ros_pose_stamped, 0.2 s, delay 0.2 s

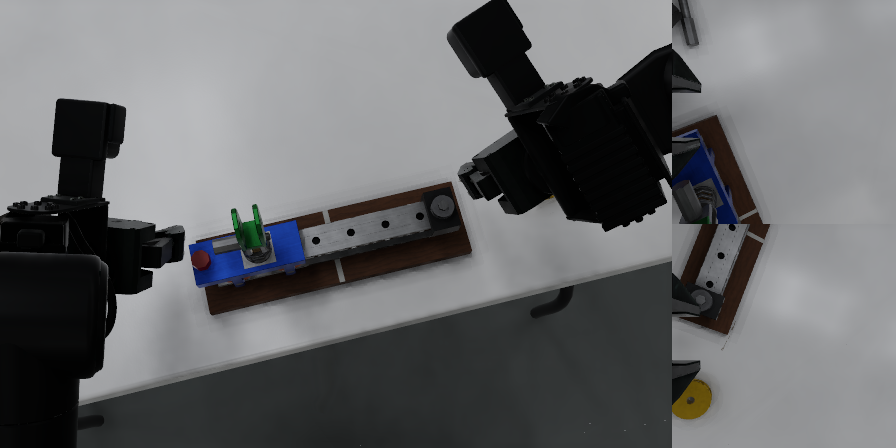R 431 -122 161, 34 7 -94, 39 -92 7, 37. L 431 208 123, 33 -26 -91, -34 -93 14, 38. Camera 212 70 825, 27 -5 -96, -19 -98 0
right_pose: {position: {x: 0.4306, y: -0.1222, z: 0.1608}, orientation: {x: -0.963, y: -0.205, z: -0.175, w: 0.001}}
right_gripper: {position: 0.0367}
left_pose: {position: {x: 0.4306, y: 0.2085, z: 0.1226}, orientation: {x: 0.964, y: -0.155, z: 0.190, w: 0.105}}
left_gripper: {position: 0.0382}

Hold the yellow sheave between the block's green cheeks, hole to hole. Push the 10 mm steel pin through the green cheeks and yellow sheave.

right_pose: {position: {x: 0.4524, y: -0.1949, z: 0.0861}, orientation: {x: -0.967, y: -0.251, z: -0.041, w: -0.003}}
right_gripper: {position: 0.0370}
left_pose: {position: {x: 0.4361, y: 0.2260, z: 0.1028}, orientation: {x: 0.981, y: 0.092, z: 0.158, w: 0.063}}
left_gripper: {position: 0.0376}
